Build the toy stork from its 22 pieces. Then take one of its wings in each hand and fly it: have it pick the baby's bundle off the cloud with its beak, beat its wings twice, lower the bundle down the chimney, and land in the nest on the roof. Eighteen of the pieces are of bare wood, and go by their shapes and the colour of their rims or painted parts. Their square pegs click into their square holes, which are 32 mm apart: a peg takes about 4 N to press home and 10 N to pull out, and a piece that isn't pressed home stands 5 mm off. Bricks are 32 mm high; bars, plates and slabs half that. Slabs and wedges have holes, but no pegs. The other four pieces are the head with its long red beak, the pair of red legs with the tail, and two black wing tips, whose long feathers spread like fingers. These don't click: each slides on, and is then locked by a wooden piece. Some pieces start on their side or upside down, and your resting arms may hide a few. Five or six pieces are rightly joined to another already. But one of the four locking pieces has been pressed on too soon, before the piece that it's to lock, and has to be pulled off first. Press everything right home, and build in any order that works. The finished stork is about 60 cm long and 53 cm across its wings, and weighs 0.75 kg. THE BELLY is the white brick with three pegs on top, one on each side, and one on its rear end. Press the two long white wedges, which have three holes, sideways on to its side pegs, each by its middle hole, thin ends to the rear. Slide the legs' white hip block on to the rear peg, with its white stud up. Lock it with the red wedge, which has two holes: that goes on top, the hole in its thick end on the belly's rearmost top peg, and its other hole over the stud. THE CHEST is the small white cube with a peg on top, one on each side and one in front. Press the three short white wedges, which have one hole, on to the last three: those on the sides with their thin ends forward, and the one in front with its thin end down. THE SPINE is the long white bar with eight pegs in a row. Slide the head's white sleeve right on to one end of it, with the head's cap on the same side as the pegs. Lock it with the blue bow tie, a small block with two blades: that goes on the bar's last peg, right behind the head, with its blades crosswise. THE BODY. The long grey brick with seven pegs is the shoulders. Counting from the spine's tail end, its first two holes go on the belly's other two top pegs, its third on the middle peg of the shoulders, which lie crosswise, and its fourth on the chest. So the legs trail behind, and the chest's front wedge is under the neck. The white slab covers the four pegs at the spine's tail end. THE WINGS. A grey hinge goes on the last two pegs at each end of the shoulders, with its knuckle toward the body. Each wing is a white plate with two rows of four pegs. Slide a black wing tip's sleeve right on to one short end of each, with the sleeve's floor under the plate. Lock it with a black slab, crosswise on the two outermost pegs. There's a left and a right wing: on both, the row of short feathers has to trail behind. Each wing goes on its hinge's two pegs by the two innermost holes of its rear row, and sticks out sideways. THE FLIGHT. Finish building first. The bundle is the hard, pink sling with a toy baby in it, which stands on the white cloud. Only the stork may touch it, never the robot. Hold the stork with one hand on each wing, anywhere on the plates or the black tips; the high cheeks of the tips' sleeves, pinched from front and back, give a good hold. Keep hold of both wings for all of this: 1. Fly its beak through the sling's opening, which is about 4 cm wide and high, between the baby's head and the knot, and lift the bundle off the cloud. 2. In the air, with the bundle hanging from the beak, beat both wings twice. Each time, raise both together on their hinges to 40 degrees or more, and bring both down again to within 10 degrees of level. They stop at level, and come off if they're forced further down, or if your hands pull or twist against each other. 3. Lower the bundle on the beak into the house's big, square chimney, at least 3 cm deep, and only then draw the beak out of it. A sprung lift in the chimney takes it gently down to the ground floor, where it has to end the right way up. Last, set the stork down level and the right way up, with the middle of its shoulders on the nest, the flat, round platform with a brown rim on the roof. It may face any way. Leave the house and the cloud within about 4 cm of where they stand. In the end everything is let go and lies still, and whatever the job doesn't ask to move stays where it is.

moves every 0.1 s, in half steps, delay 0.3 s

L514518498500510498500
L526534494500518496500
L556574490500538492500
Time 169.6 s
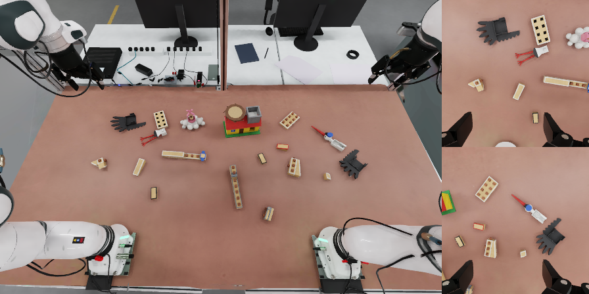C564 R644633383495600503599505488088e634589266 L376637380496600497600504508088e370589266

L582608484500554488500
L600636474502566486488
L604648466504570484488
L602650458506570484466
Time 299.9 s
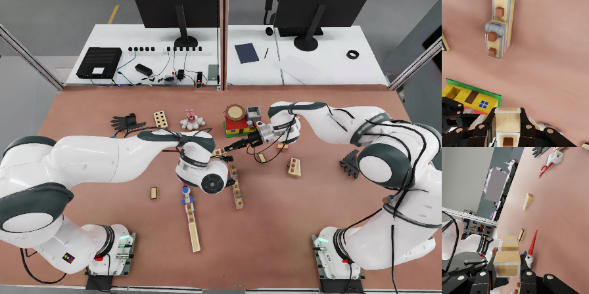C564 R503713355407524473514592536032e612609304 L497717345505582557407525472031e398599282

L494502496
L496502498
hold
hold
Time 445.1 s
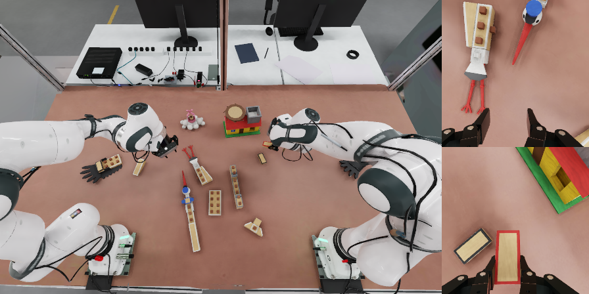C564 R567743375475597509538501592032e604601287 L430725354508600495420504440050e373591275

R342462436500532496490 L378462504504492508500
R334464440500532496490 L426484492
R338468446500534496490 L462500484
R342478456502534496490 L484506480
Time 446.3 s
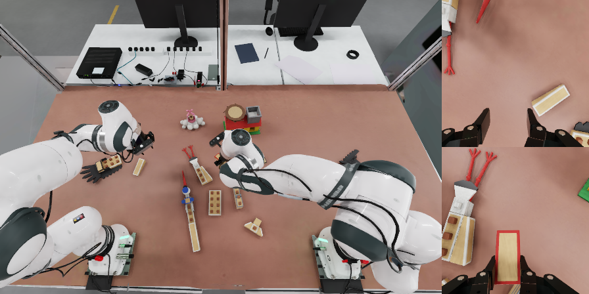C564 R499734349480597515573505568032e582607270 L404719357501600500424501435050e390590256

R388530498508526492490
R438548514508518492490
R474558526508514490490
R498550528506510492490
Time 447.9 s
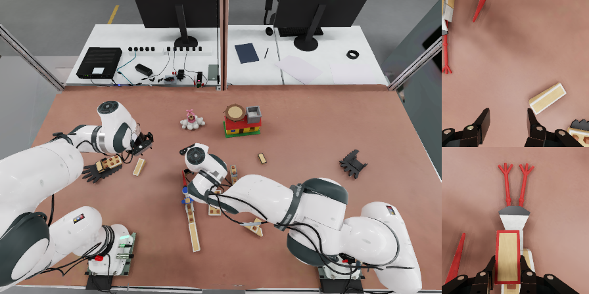C564 R465745342487597521587501549032e562630266 L402719356500600500424500435050e391591254

R500500496
hold
hold
L500498504
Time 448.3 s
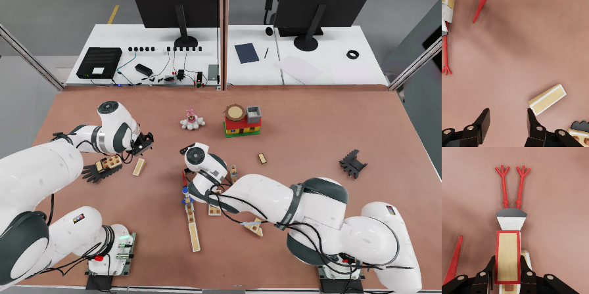C564 R465745342487597522587500549032e562630266 L403719355500600500424500435050e391591254

L500498504
L500498504
R504502500498502498490 L500498504
R506506500498506498490
R506506500498506498490
R502506502
R500506502
R500506502
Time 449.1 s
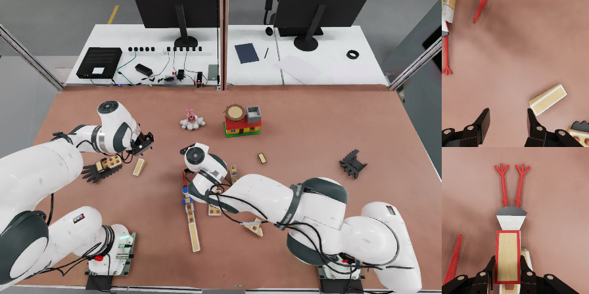C564 R466745342488597522588500548032e562630267 L403719356501600500424500435050e391591254

R500506502
R500506502
R498506502
R498506502
R498504502
hold
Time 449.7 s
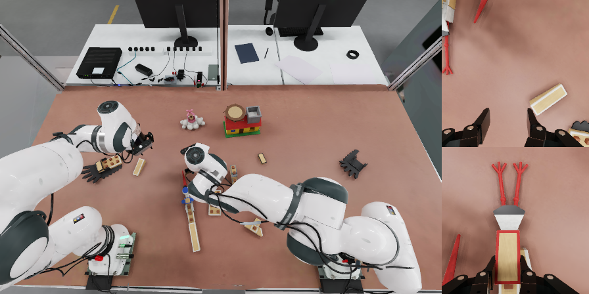C564 R466745342488597521589500546032e562630267 L403719356501600500424500435050e391591254

hold
hold
hold
hold
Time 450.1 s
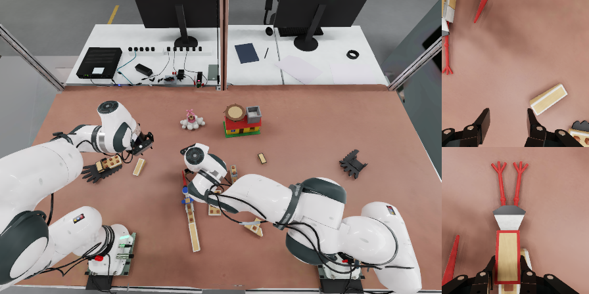C564 R466746342489597521589500546032e561631267 L403719356501600500424500435050e391591254

R502500500
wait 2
R502502498
hold
R502502498
R502504498
R502504498
R502506498
R500506498
R500510498
R500512498
R498510498
R498508500
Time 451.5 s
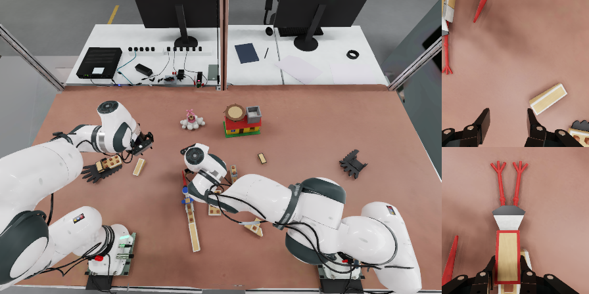C564 R466747342489597522589500546032e561632267 L403719356500600500424500435050e391591254

R496504500
R496504500
R496504500
R496504500
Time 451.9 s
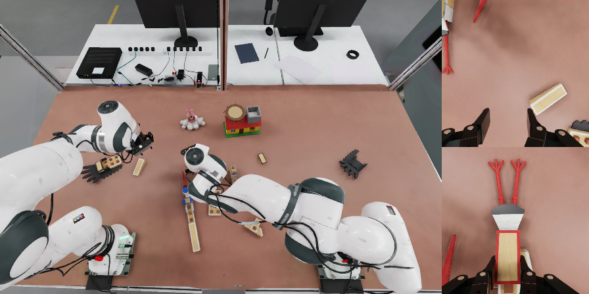C564 R466748342490597521589499546032e561632267 L403719356500600500424500435050e391591254

R496504500
R496504500
R496504500
R496504500
R496504500
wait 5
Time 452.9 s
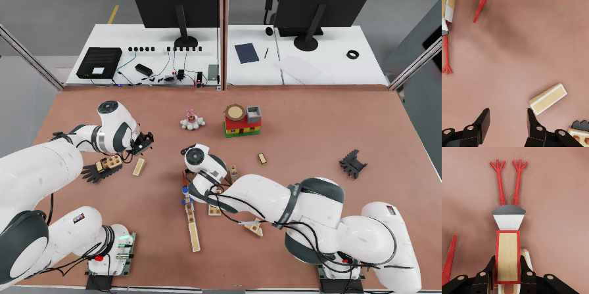C564 R466748342489597522589500546032e561632267 L403719356500600500424500435050e391591254

R504516498498500498490
R508532496
R514542494496500496490
R516546492496500494490
R500500500500500500490
hold
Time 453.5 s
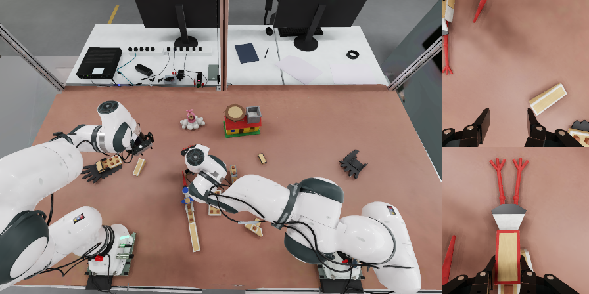C564 R466749342489597522589500546032e561633267 L403719356500600500424500435050e391591254

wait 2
R502494498 L478498500498494500500
R502486498 L456494500496488500500
R504462498 L406488496492470502500
R504440498 L366482492488454504500
R504428498 L336484486484428510500
R504422498 L324486482480410516500
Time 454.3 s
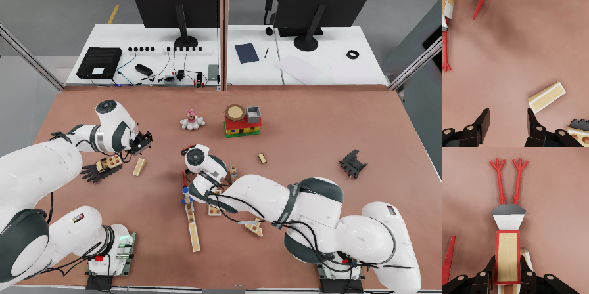C564 R466749342489597522589500546032e561633267 L400719357501600500426500433050e390591255

R510434496 L338496482478392522500e464496548
R516450498 L360504484476380526500e436494566
R520464498500500494490 L406518490478378526500
R522472500502498492490 L456520498482408516500
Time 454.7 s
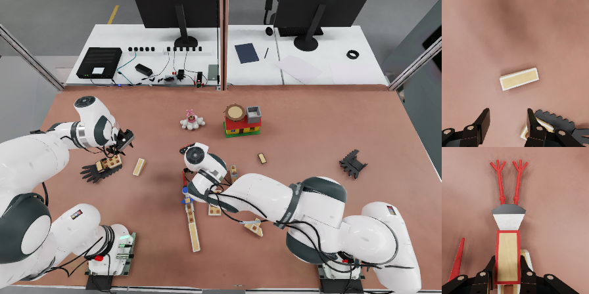C564 R464745342487597522589502546032e562631267 L379719356499600493448494415050e389590258

R522474500502498492490 L478528502484414514500
R522474500502498492490 L492520502488434510500
R518474500 L504526500488430516500
R514478498 L512526500488438516500
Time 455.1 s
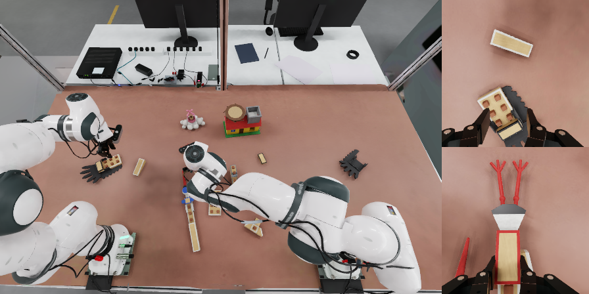C564 R464742342486597521589503546032e563629267 L357722353490597480509481402050e380590267

R510486496 L520534498486428522500
R506496494 L522532500488436518500
R504502496 L544544500488428522500
R500506498 L544542498488440520500
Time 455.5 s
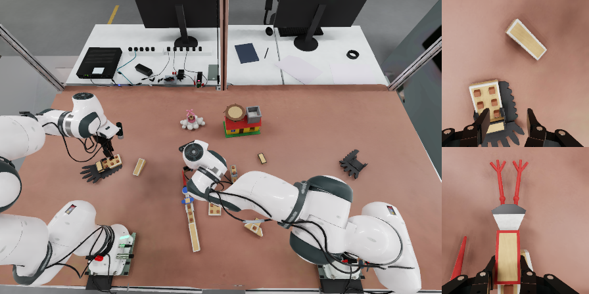C564 R466739343489597521588500547032e563628267 L356726352488595472543480412050e366591275

R498504502 L560554494486430528500
R496502504 L550544494488446524500
R496500506 L574554496488444530500
R496500506 L598564496486440534500
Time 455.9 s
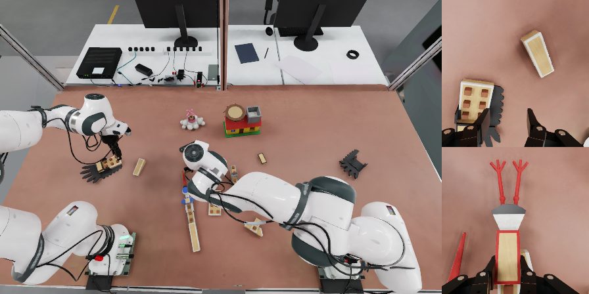C564 R467739341489597521588499547032e564627266 L361733352488593465572484432050e352595283

R494500504 L598558496488448530500
R494502504 L588550496488460524500
R494502502 L550530498490476516500
R494502502 L514510500492486512500
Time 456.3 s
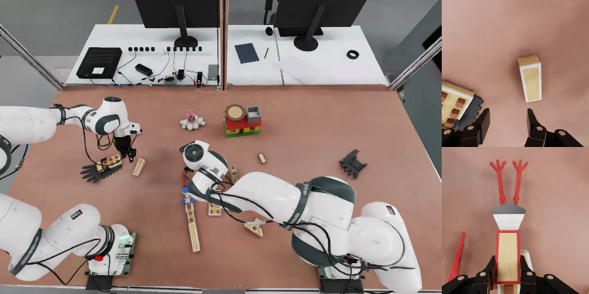C564 R467739342490597521588499547032e564627266 L373742352487590458590493457050e348602295

R494502502 L490496502494494508500
R494502502 L484490500496496508500
R496502502 L486490498496498508500
R496502502 L488490496496498506500
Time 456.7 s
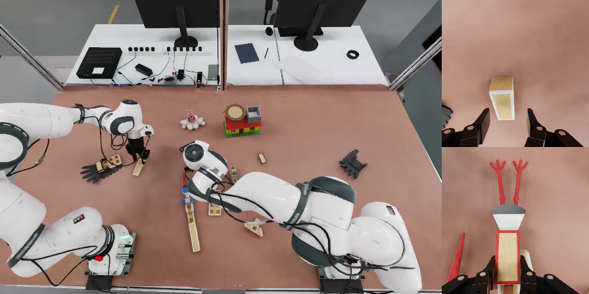C564 R467739342489597522588499547032e564627266 L384748351488588454595497469050e348609304

R496502502 L492492496498500506500
R496502502 L494494498
R496502502 L498496498
R496502502
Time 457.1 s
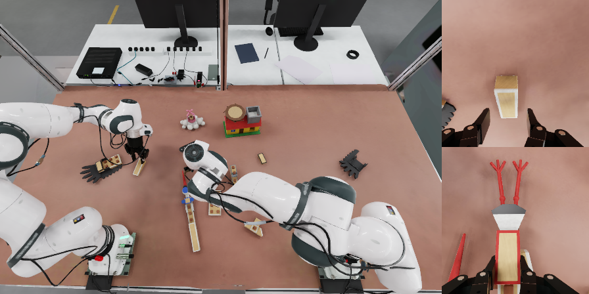C564 R467739342489597522588499547032e564627266 L382747352487587453595498470050e348609304

hold
L496496500
L496496500
L496496500
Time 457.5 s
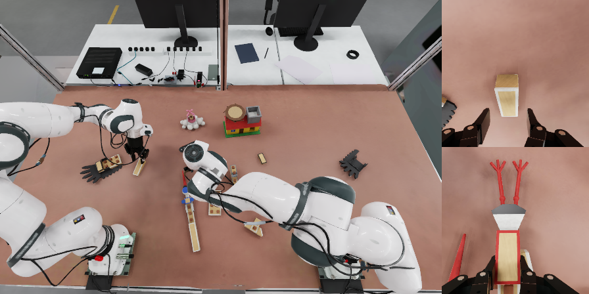C564 R466739342489597522588499547032e564627266 L382747351486587452595499470050e348609305

hold
hold
hold
L500502496
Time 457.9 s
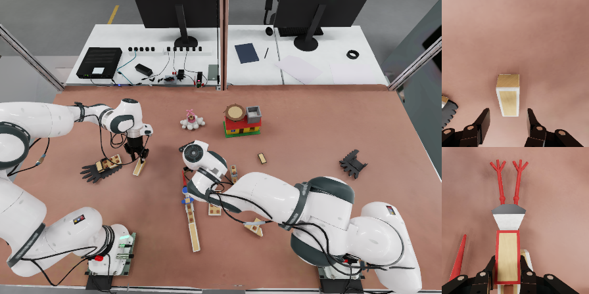C564 R466739342489597522588499547032e564627266 L382747352485587453595500470050e348609304

L500502496
R500500496 L500502496
R500500496 L498518486
L494534478
L492552470
L494564470
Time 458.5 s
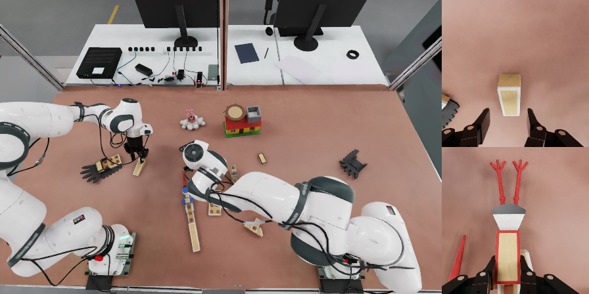C564 R466739342489597522588499547032e564627266 L381746352485587453595500470050e349609304

L500562474
L506556480
L510542490
L514530498
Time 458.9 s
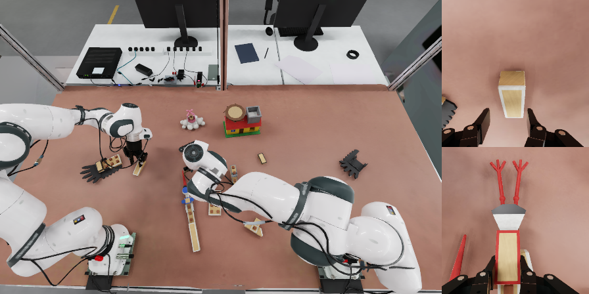C564 R466739342489597522588499547032e564627266 L379750348483586452595501469050e348609304

L514522504
L514518506
L512514504
L508512500
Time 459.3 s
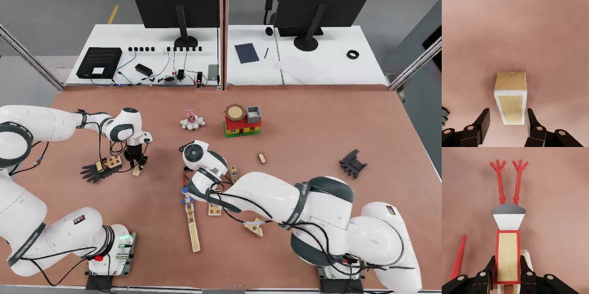C564 R466739342489597522588499547032e564627266 L378755345484586452595501469050e347611306

L504506500
hold
hold
L498498504
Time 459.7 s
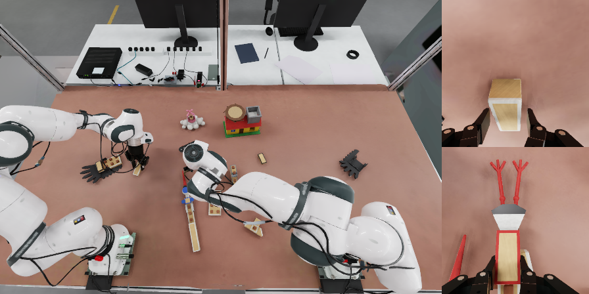C564 R466739342489597522588499547032e564627266 L380757345485587453595500469050e347612307

L498498504
L498498504
L498498502
L498498502
L498498502
L498498502
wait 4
L500498500498500500460
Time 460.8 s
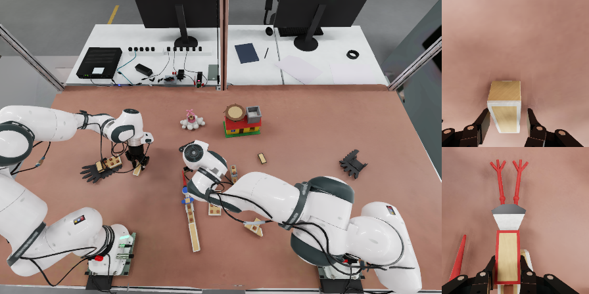C564 R466739342489597522588499547032e564627266 L380758346485587453595500470050e346612307

L500498500498500500460
L500498498498500500460
L500498498498500500467
L500498498498500500468
L500498498498500500468
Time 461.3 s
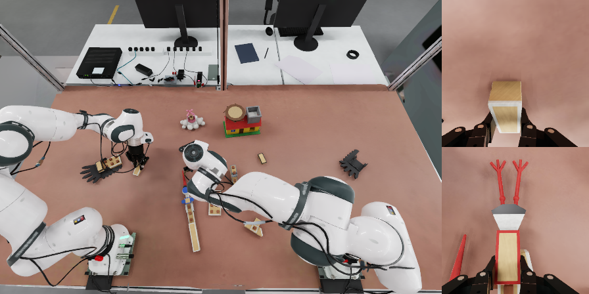C564 R466739342489597522588499547032e564627266 L380758346485587453595500470032e346612307

L500498498498500500468
hold
hold
hold
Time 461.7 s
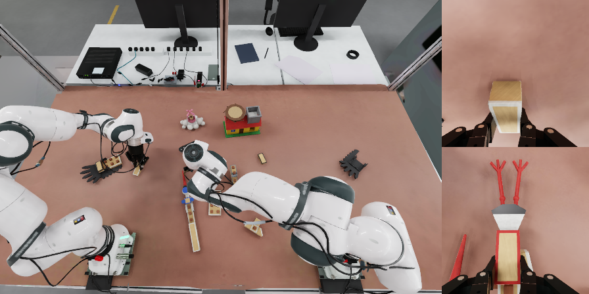C564 R466739342489597522588499547032e564627266 L379757346485587453595500470032e346612307

hold
R516482496486504508490 L504488500
R530462492474508514490 L504476500502500498490
R564422484444518526490 L514444498502504496490
R594388476420522538490 L522412496502506492490
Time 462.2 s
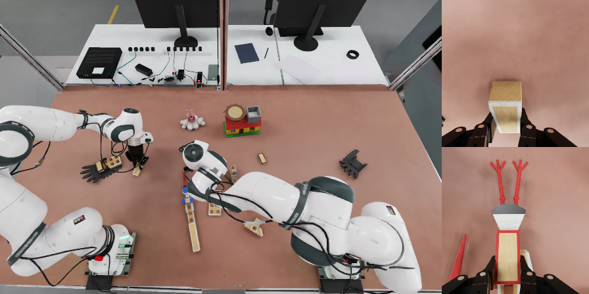C564 R466739342489597522588500547032e565626267 L379757346485587452595500470032e346612307

R616364470402524542490 L554384492502520478490
R628352466394526544490 L578368486504532466490
R628358460390526538490 L606368476508544456490
R618372458388524534490 L620376464510552452490
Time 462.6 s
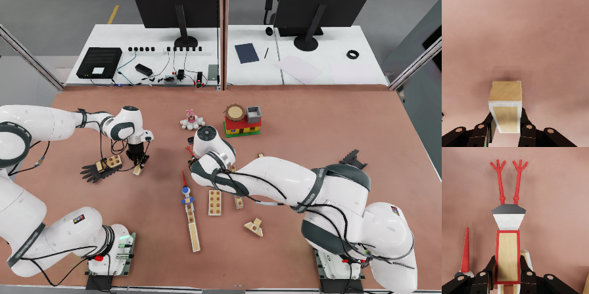C564 R474730341480598497592520534032e573619274 L383752346488587452595496469032e347609304

R606394460388520526490 L626386458514558450490
R596408468386518522490 L626396460518558450490
R564428482400514518490 L604414470520552458490
R520460500434510512490 L572444478520540470490
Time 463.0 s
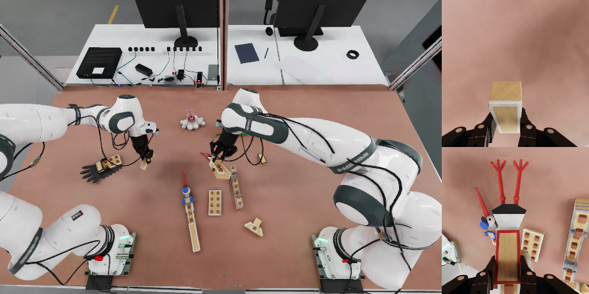C564 R496707337462577449590545500032e591608287 L402732346502589455582473450032e352600293

R496468510444508508490 L576452484522542468490
R464478512462506506490 L598448486524546462490
R448478514474504504490 L632430486526552448490
R450488520486506504490 L656412484528554440490e394524520
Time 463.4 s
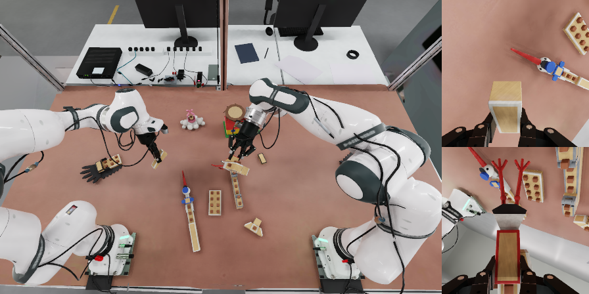C564 R512694333454543422586544474032e598610297 L422715341513591460558460428032e361592279

R458494520492506504490 L664400482530558436490e390530530
R468498518494506504490 L664394482534558436490
R474502518494506506490 L666394482538560436490
R476504516494508506490 L668396482542560440490
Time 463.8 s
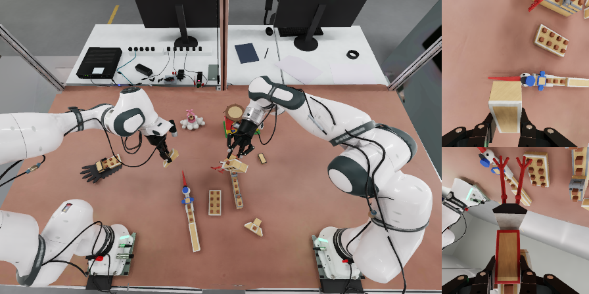C564 R509691332455534417586541470032e597614301 L440706339521592468528463412032e358592277

R478506516494508506490 L668400482546560444490
R482508514494506504490 L664412484548556452490
R488508512 L660422484548552456490
R492504508 L632452486538538468490e532512546
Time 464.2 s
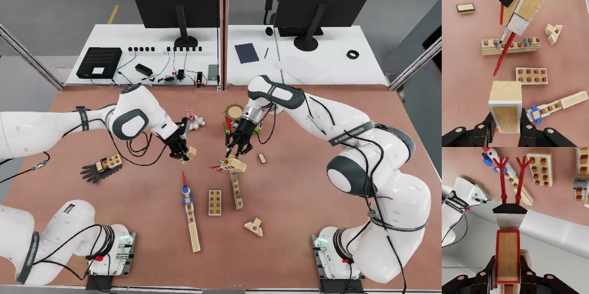C564 R508690333454532418585542469032e596615302 L465690336540588475490477403032e349596282

R496498504 L608480490528526478490e540510542
R500494500 L574500496516514486490
R502494498 L550508502510508490490
R504496498 L528506510508504494490
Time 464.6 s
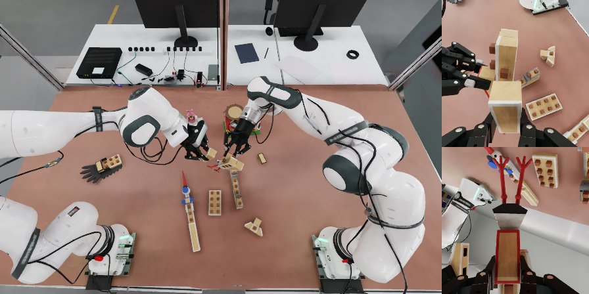C564 R506692335451530418584542466032e595617303 L488680331552583481464501407032e351597287

R504498498 L514500514506502496490
R504498498 L510496516506502496490
R504498498 L508496514506500496490
R502498496 L508498512506500496490
